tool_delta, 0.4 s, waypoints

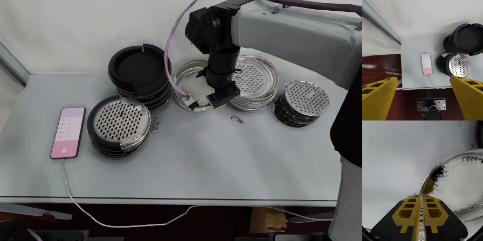R 91 451 309, 2 100 -2, -45 3 89, 2. L -349 217 241, 1 88 47, 100 1 -4, 94. Camera 541, 1 87 49, 100 -1 0

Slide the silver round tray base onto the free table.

R569382507501503500498 L500500500
